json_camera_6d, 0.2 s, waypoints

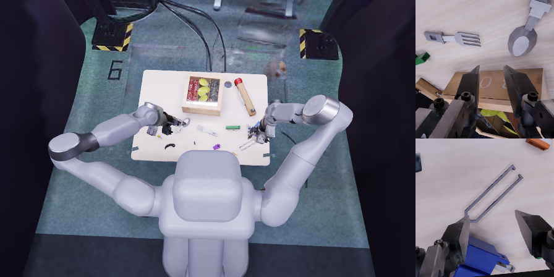R 256 3 1375, -20 40 90, -98 -15 -15, 52. L -136 -87 1354, 47 6 88, -80 -38 46, 26. Camera 1374, 0 -30 -95
{"right": {"position": [0.256, 0.003, 1.375], "rotation": [-0.075, 0.905, -0.418, -0.977, -0.151, -0.151], "gripper": 0.052}, "left": {"position": [-0.136, -0.087, 1.354], "rotation": [-0.362, 0.924, 0.127, -0.803, -0.378, 0.461], "gripper": 0.026}}

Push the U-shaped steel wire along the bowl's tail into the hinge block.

{"right": {"position": [0.253, 0.005, 1.375], "rotation": [0.388, 0.870, -0.304, -0.897, 0.279, -0.344], "gripper": 0.054}, "left": {"position": [-0.147, -0.084, 1.362], "rotation": [-0.430, 0.895, 0.117, -0.805, -0.439, 0.399], "gripper": 0.025}}
